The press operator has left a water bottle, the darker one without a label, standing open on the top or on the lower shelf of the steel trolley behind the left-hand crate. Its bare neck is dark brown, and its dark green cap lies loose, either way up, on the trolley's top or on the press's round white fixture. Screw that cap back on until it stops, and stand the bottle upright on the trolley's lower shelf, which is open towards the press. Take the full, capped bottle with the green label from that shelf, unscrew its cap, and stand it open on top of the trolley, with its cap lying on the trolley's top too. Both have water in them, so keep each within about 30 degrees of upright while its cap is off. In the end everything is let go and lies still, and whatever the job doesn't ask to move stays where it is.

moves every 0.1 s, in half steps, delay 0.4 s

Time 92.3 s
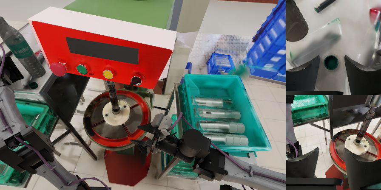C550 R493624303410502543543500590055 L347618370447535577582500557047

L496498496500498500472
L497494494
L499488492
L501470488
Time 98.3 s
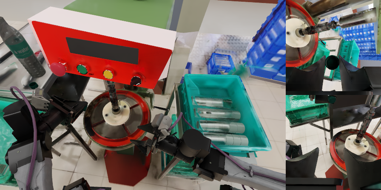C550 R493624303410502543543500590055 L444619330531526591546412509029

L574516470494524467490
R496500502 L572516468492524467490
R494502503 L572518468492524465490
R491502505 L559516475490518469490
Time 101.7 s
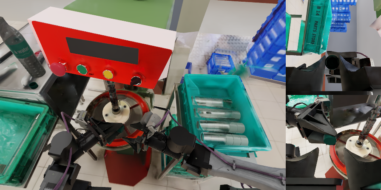C550 R486628307410503543543500590055 L481627313570501572501400501029

R494488503
R494488503
R494488503
R494488503
R487488507
R481488508
R479492508
R479496508
R481494506
R481494506
R481492506
R483492506
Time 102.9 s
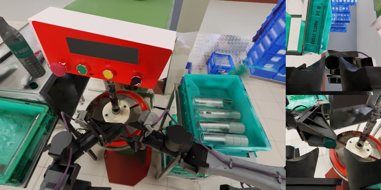C550 R484627308410502543543500590055 L481627313570501572501400501029

R489492505
R494492503
R496492504
R496492504
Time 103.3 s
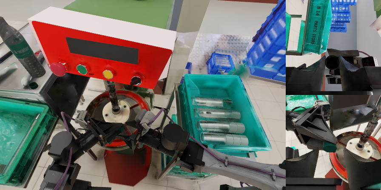C550 R481628309410502543543500590055 L481627313570501572501400501029

R496494502
R496494502
R496494504
R496494504
R496494504
R496494502
R496494502
R498496502
R496496502
R498496502
R498496502
R498496502
R498496502
R498496502
R498496502
R498496502
R498496502
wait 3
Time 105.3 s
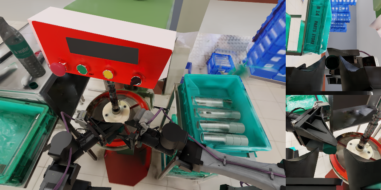C550 R480627309410502543543500590055 L481627313570501572501400501029

hold
R500500500500500500460
R500500500500500500460
R500500500500500500462
R500500502500500500471
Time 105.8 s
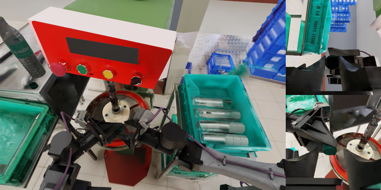C550 R480627309410501543543500590055 L481627313570501572501400501029

R500500502500500500471
R500500500500500500471
hold
hold
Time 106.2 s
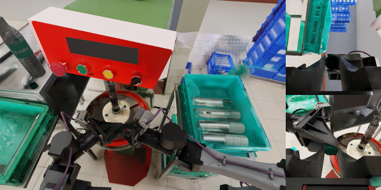C550 R480627309410501543543501590029 L481627313570501572501400501029

hold
hold
L500500500498500500527
L500500500500502500527
L500500500500500500523
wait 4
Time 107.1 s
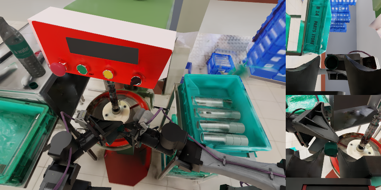C550 R480627309410501543543501590029 L481627313570501572501400501054

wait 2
R513500493
R523500489
R551500478 L491500505500498502500
R574502466 L483500510499494506500
R591510462493500487490 L460494520502484514500
R593520464487502474490 L441490525505478523500
R565520475490502481490 L456490519508484521500
R560512483488504481490 L454488519509486523527
R571518482485504472490 L443492524507482527527
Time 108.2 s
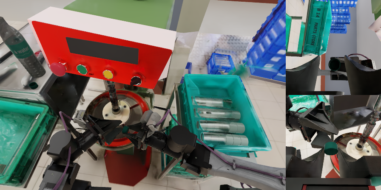C550 R487625306410501543543501590029 L479627315567503574501400502055

R560504487488504481490 L449492520507484525515
R561476491491506487490 L448490518507486527505
R572482488486508480490 L437490521507482531505
R564490489488506483490 L445492520507486527500
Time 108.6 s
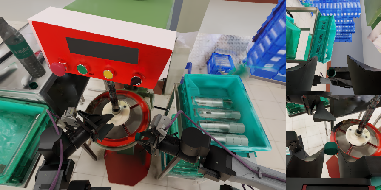C550 R498630300411520542543500590029 L469625319556508583511401502074

R562486489488506484490 L443492520507486529500
R570494486486508478490 L435492519505484531500
R562494487488506483490 L442490517505484529500
R562490487488506484490 L438490517505484531500
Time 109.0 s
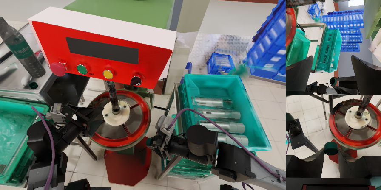C550 R508632298417538541544500590029 L458622324543513589522403503086

R570494484486506480490 L431490520503482530500
R562496483486506482490 L433490519503484529500
R560494483488506483490 L429492520503482530500
R565500481484506478490 L423490519500480532500
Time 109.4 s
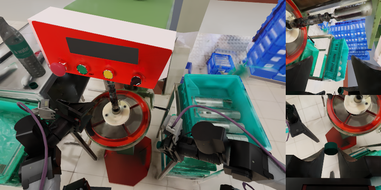C550 R518632295425552540547500588029 L448620327531516594534406505086

R560502483486506478490 L427490518501480530500
R556504484486506478490 L422490517500480532500
R560508483483504474490 L415492518498478532500
R556508484485504476490 L418490517499478530500
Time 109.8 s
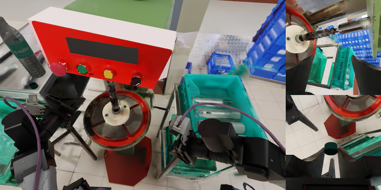C550 R529632292434566537550500587029 L437618331519519596545411508086

R544506487488504483490 L416492516496478532500
R536506486489502487490 L412494516496476532500
R531506490491500487490 L416488514498476532500
R521506492493500491490 L412488514496476532500
